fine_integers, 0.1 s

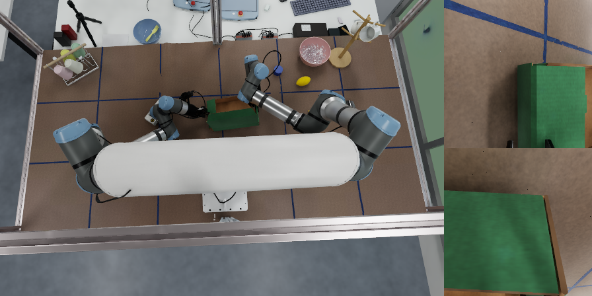R 454 -219 85, -70 -14 -70, 7 -99 13, 10. L 446 94 63, 2 -66 -75, 3 -75 66, 38. Camera -148 13 1628, 24 0 -97, -5 -100 -1
45377,-21928,8481,27702,192,-11423,972,44631,9426,6327,24149,508,115,3826

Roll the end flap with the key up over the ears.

45375,-21948,8458,27695,180,-11431,0,44767,7760,6968,23935,514,107,3786
